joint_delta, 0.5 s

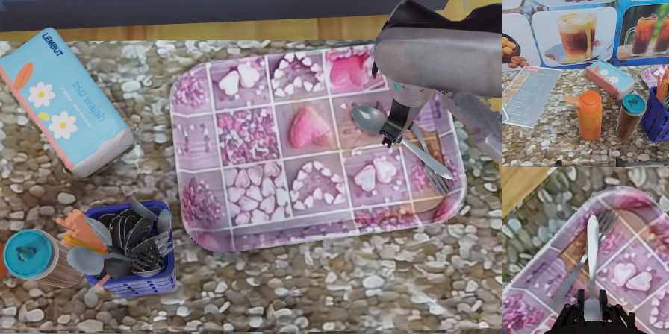R joints 108 41 -134 -91 -52 -64 20, 386 -256 54, -11 -8 -99, -53 85 -1, 19. L joints 79 35 -84 -126 -56 30 -49, 259 442 258, 76 -28 -58, -36 -93 -2, 69. Camera 178 53 959, 25 -9 -97, -35 -94 0

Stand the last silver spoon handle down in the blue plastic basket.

R449490507525463527477499
